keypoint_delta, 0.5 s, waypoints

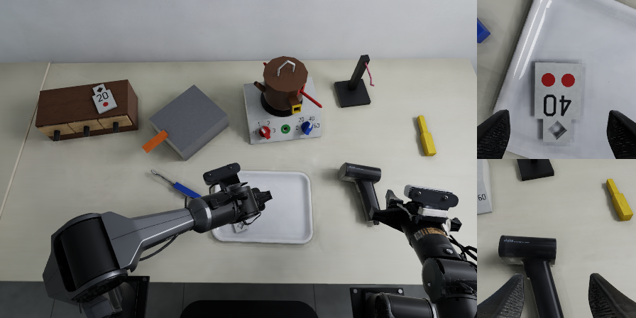R 333 677 210, 11 62 78, 99 1 -15, 51. L -31 774 221, -7 97 24, 95 -1 32, 77. Camera 855, -3 91 41, 100 3 0

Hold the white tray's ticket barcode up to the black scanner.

R500500501496501500505501499 L499562510485502496505499503
